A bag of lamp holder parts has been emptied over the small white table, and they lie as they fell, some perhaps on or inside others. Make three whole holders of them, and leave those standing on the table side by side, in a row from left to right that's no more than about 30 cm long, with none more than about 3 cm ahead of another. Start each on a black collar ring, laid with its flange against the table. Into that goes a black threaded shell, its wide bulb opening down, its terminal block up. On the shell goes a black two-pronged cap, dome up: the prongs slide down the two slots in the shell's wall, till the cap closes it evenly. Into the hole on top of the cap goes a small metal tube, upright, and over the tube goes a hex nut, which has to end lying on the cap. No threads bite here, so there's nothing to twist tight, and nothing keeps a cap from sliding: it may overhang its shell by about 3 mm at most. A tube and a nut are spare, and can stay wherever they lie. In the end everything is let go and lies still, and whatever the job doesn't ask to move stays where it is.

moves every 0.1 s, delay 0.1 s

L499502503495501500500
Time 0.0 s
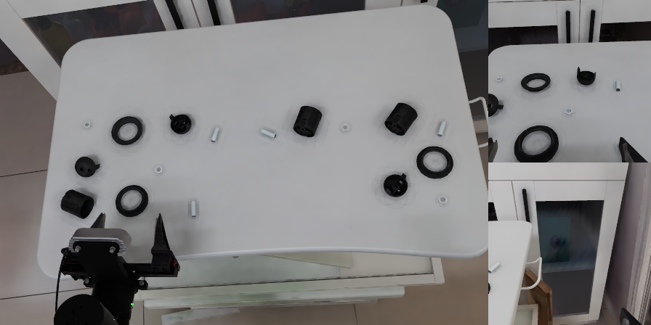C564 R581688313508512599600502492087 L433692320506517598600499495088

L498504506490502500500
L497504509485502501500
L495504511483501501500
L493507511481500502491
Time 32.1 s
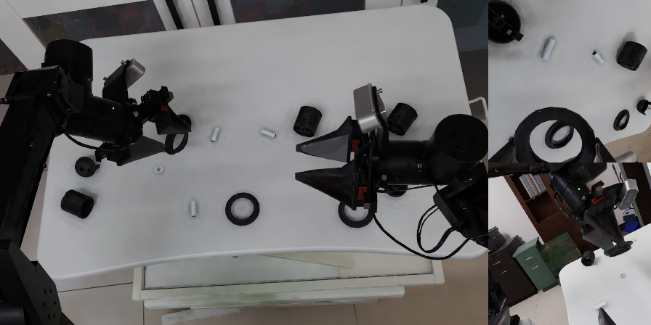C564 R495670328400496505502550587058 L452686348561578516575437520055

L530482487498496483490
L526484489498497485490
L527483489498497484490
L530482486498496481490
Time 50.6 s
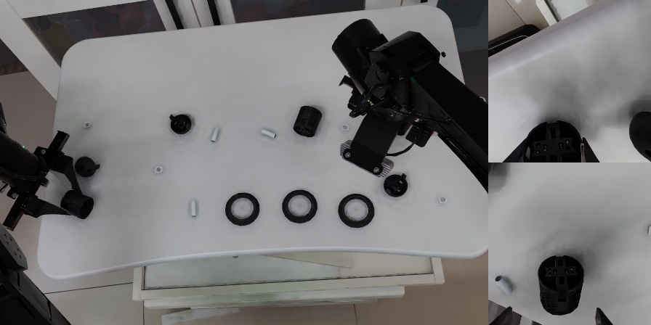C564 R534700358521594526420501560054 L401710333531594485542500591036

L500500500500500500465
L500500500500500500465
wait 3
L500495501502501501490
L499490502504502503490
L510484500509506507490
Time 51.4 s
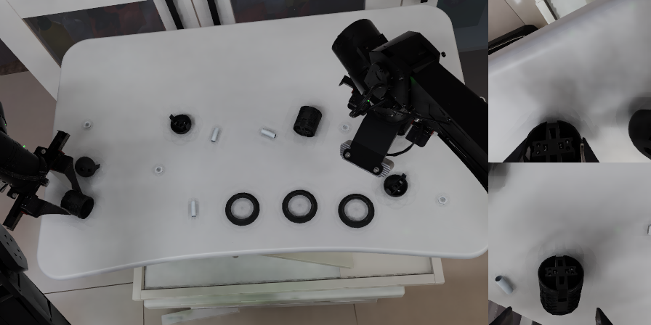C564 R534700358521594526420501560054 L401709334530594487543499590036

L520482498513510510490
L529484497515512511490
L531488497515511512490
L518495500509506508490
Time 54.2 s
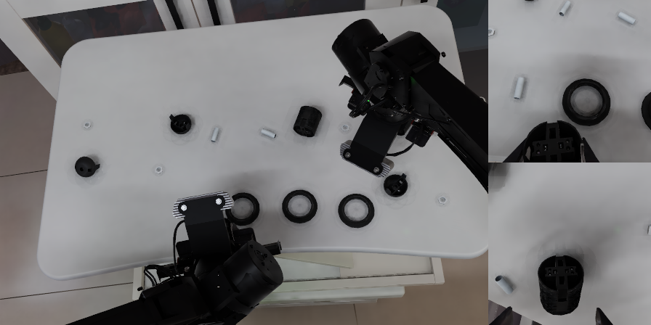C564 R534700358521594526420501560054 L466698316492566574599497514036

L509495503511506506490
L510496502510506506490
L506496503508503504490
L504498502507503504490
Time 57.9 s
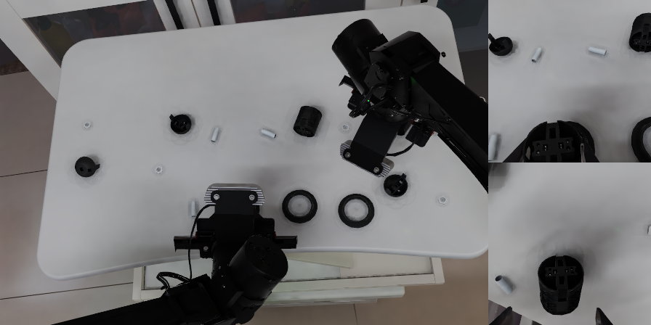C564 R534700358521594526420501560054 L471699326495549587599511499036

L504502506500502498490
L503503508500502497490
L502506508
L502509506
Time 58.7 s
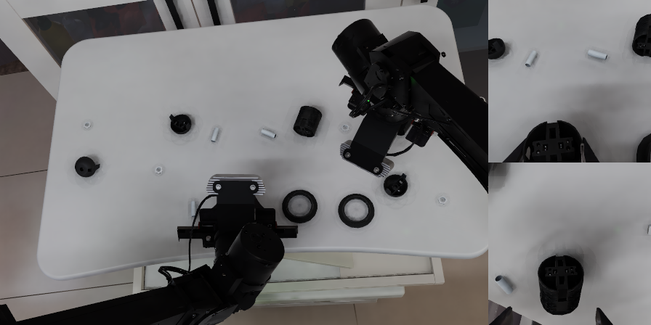C564 R534700358521594526420501560054 L472702331496548587600510499036

L501504500
L501504500
L501503500
L501503500
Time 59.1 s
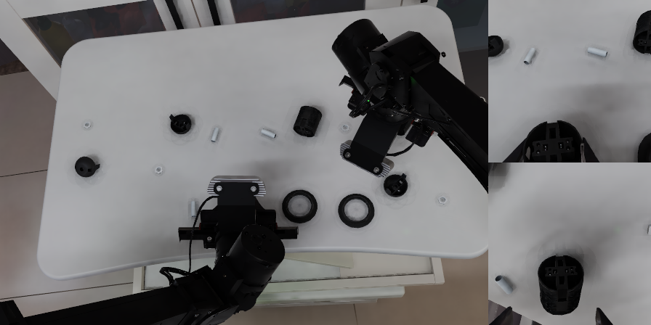C564 R534700358521594526420501560054 L472704331496548587600510499036

L501503500
L501504500
L501503501
L501503501
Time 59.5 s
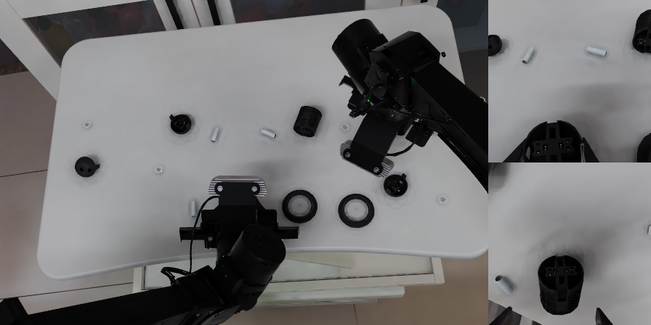C564 R534700358521594526420501560054 L472704331496548587600510499036

L502501501501501498490
L502500501502501497490
L502499501505500495490
L502498500507500494490
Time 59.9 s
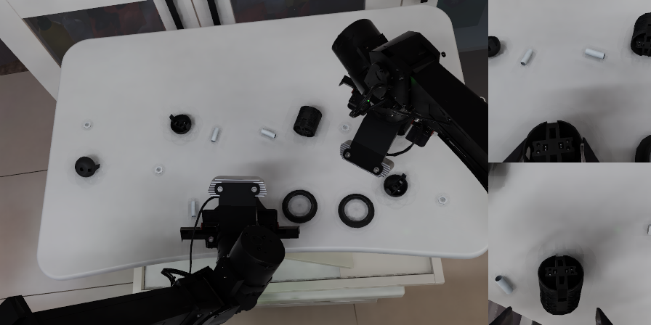C564 R534700358521594526420501560054 L472704331497546589600507499036

L500498499509500494490
L501499499510501494490
L500502498507501496490
L500502498505501498490
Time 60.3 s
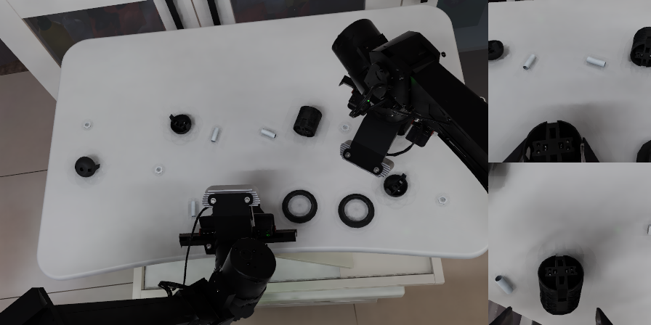C564 R534700358521594526420501560054 L472705331499537593600501500036

L500504497
L500506497
L500504498
L501502499
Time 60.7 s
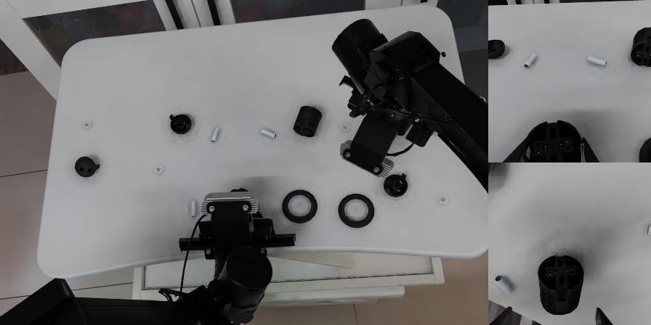C564 R534700358521594526420501560054 L471706330499534594600501500036

hold
hold
hold
hold
hold
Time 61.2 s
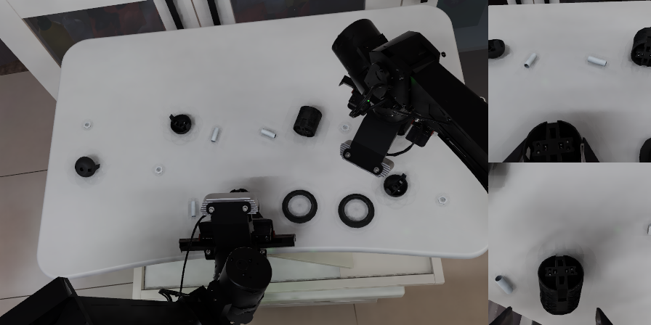C564 R534700358521594526420501560054 L471706330499534594600501500036

hold
L500501499500501501515
L499501499499500501515
L499497499499500502513
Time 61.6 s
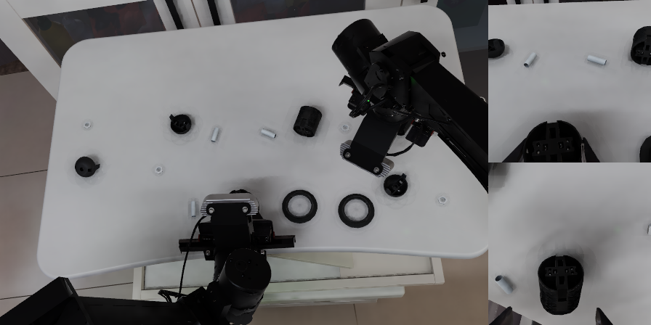C564 R534700358521594526420501560054 L471706330500534594600501500048

L498492499498500503500
L499486499498502506500
L499484499497504511500
L500488500496507516500
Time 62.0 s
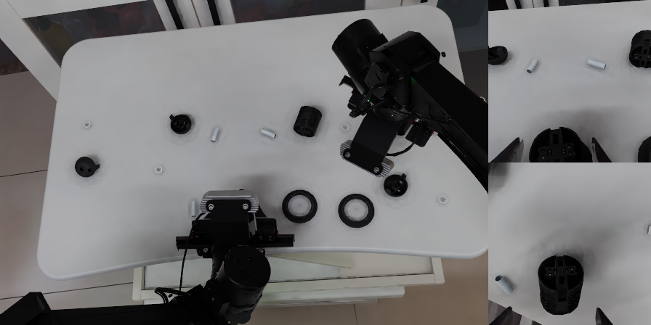C564 R534700358521594526420501560054 L471702330500536593600507498050

L500493501495509519500
L500497501495510521500
L500497501495510521500
L500496502495510520500
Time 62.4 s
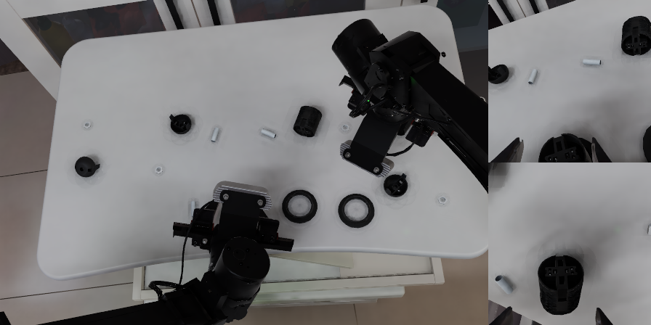C564 R534700358521594526420501560054 L472700330502540591594530485050

L500495502495510520500
L499496502495510520500
L499496502495510520500
L499496503495510520500
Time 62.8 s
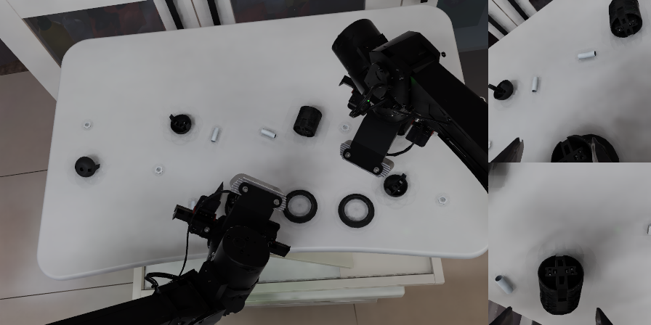C564 R534700358521594526420501560054 L472698330502545589583548474050

L500496503495511519500
L500496503495511519500
L500496503495511519500
L499496503495511519500
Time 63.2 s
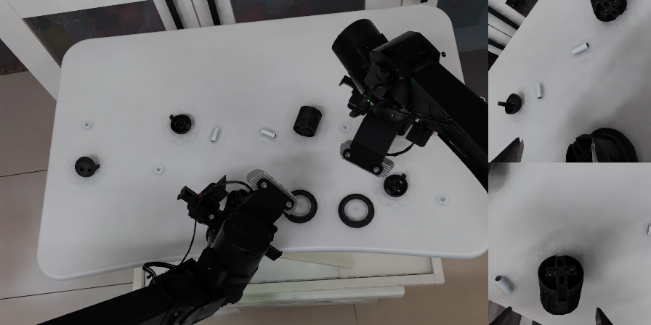C564 R534700358521594526420501560054 L472697332503550586565565460050

L499496503495512519500
L499496503495512518500
L500496503495512518500
L500496503495513518500
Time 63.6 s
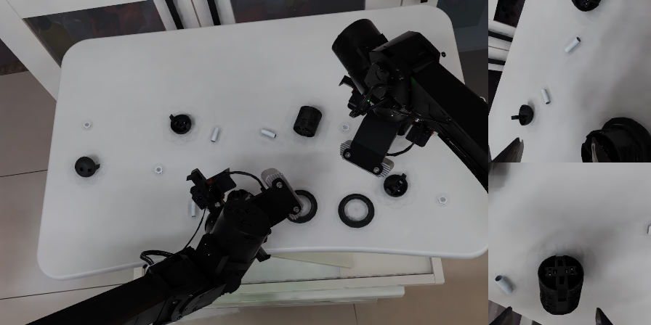C564 R534700358521594526420501560054 L472696333503555583542575449050

L500497503494513518500
L499497503494513518500
L499497503494513518500
L499498503494514517500
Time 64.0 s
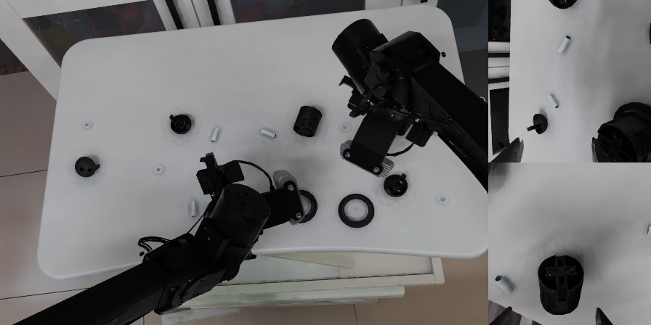C564 R534700358521594526420501560054 L471694334503561579513578439050

L500498503494514517500
L500497504494514517500
L500497504494515517500
L499497503494515516500
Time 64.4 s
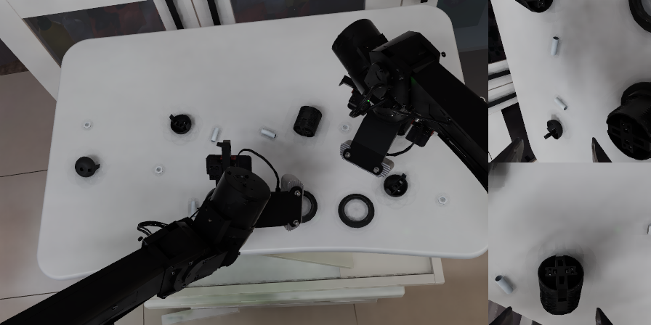C564 R534700358521594526420501560054 L472693336503567574485574434050

L499498502494515516500
L500498503494515515500
L500498503494516515500
L499497503493516515500
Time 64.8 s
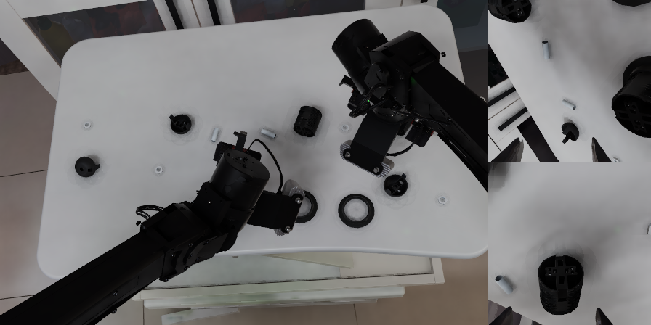C564 R534700358521594526420501560054 L472692337503572569460565435050

L499497503493517515500
L499498503493517514500
L499498502493517514500
L500498502494517513500
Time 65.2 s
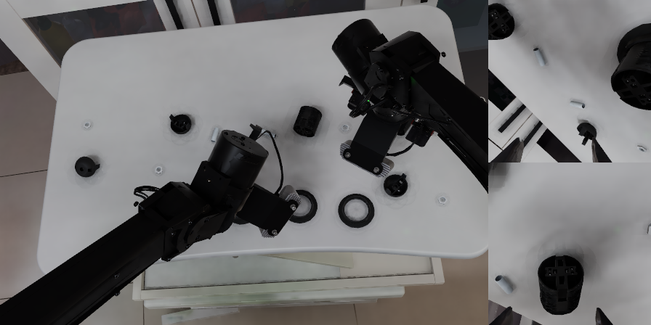C564 R534700358521594526420501560054 L471691339503577563436551442050

L500498502494518513500
L499498502493518513500
L499497502493518513500
L499498502493519512500
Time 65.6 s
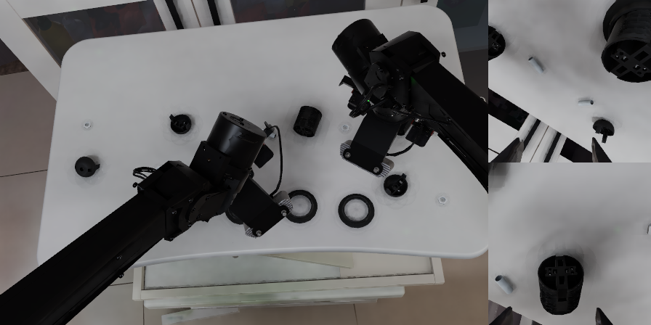C564 R534700358521594526420501560054 L471690341504582557419536454050

L499498502493519511500
L499498502493519511500
L500498501493520511500
L499499501493520510500
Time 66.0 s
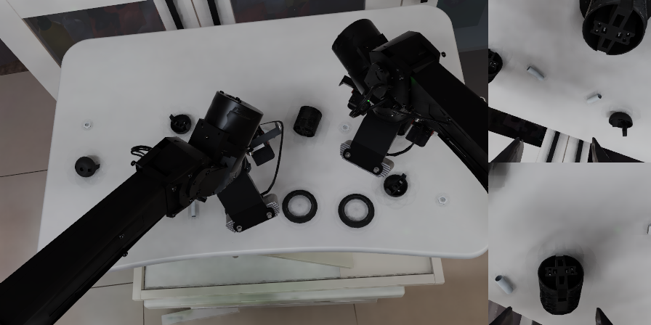C564 R534700358521594526420501560054 L472689343505586551406521473050

L499498501493520510500
L499498501493520509500
L499498501493520509500
L499499500493521508500
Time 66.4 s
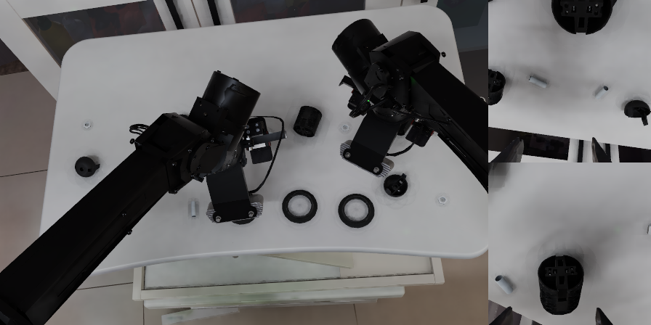C564 R534700358521594526420501560054 L471688345506590543400509496050

L499498500493521508500
L499498501494518506500
L499498502496514505500
L499498502497512504500
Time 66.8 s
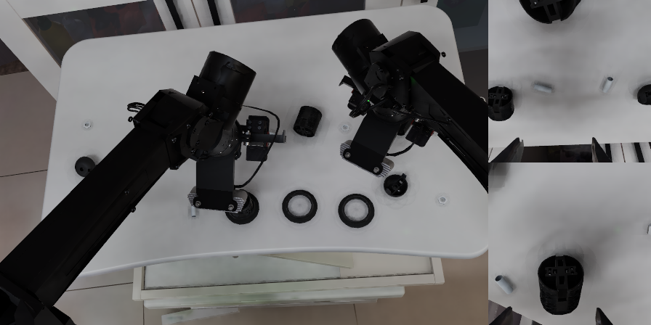C564 R534700358521594526420501560054 L471687347508593537402501517050

L499498500497507502500
L499499498498503501500
L499500497
L498500497
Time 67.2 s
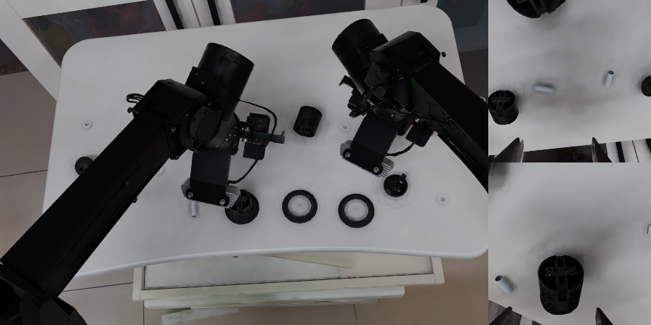C564 R534700358521594526420501560054 L472687348508593536403499523050

L499500497
L499500497
L499500498
hold
hold
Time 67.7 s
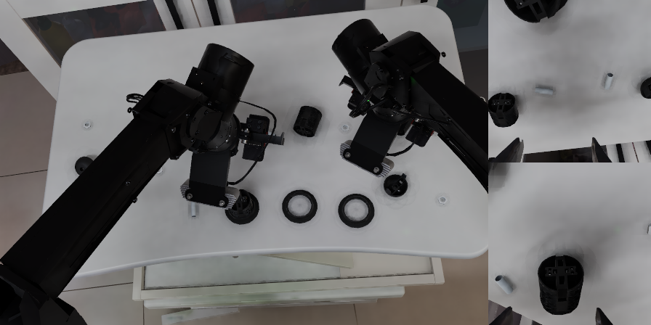C564 R534700358521594526420501560054 L471687347508594535403499523050

hold
hold
R500503502501500500494
R499505503501500501494
R499507504
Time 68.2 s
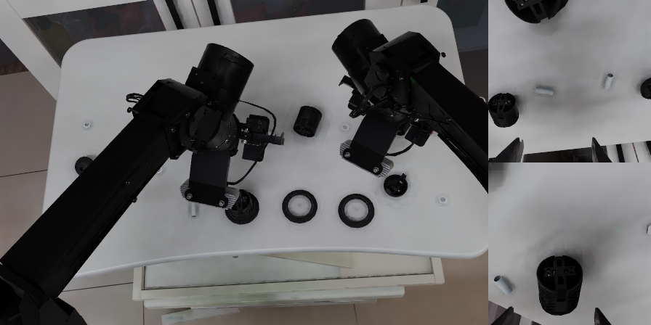C564 R534701359520594527420500560051 L471687347508594534403499523050

R499505503501500500500
R499507502
R500509502500500500500
R501511502
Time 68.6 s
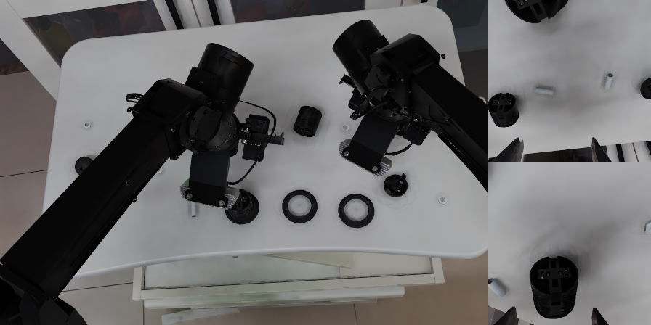C564 R534702360520594528420499560050 L471687347508594534403499523050

R501509501
R501509501
R500510501
R501512501
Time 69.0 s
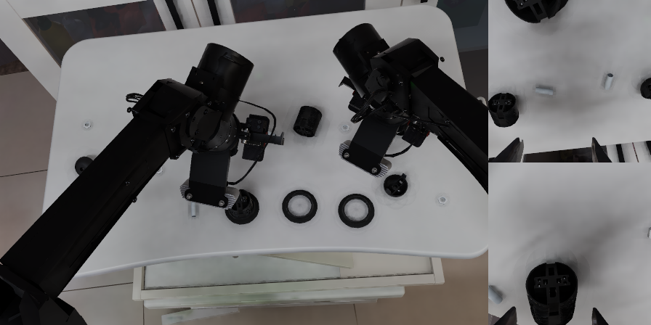C564 R534704360519594529420498560050 L471687347508594534403499523050

R501510501
R501510501
R501511501
R501513500
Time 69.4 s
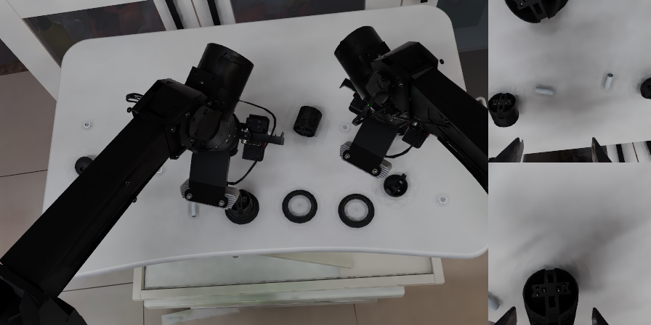C564 R534706361519594529420498560050 L471687347508594534403499523050

R501511500
R500509500
R500508499
R501507499
